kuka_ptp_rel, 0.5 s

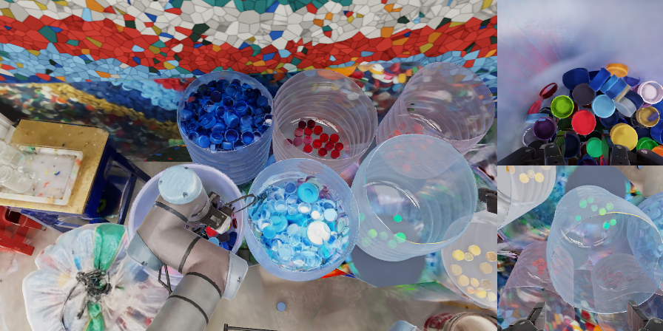R joints 44 -127 110 -95 -69 -41, 375 -447 453, 51 -2 -86, 1 100 -1, 87. L joints 50 -72 103 -121 -94 -84, 513 111 120, -4 -4 -100, -71 71 0, 43. Camera 299 41 1005, 37 -9 -92, -23 -97 0

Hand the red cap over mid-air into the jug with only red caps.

R: PTP_REL {A1 5.63, A2 0.17, A3 0.97, A4 -2.96, A5 -2.25, A6 5.52}
R: GRIP(49.6)
L: PTP_REL {A1 -0.50, A2 0.73, A3 1.49, A4 -2.25, A5 0.00, A6 -0.50}
L: GRIP(43.6)
